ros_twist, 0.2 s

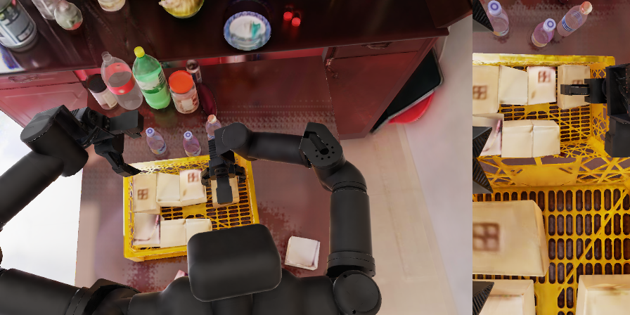R 407 7 87, -2 0 -100, -3 100 0, 98. L 433 238 332, 0 -34 -94, -100 0 0, 103. Camera 17 -20 1313, 37 -2 -93, -9 -100 -2

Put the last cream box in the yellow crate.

right_twist: {linear: {x: -0.034, y: -0.029, z: 0.229}, angular: {x: 0.01, y: -0.04, z: 0.08}}
right_gripper: {position: 0.098}
left_twist: {linear: {x: 0.000, y: 0.000, z: 0.000}, angular: {x: 0.00, y: 0.00, z: 0.00}}
left_gripper: {position: 0.103}
